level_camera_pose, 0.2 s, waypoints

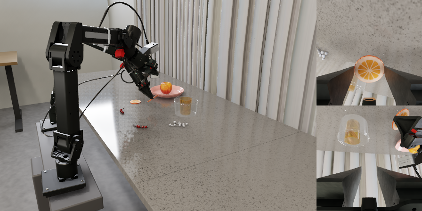R -17 256 1091, 60 64 49, -63 -1 78, 26. L -36 395 1193, 55 81 -22, -8 31 95, 54. Camera 457, 0 34 94, 100 0 0
R496564523560564549437499578026 L491599548555581478492531595054

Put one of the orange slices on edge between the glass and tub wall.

R495564523559565548437500578026 L494593546566569470510532594013
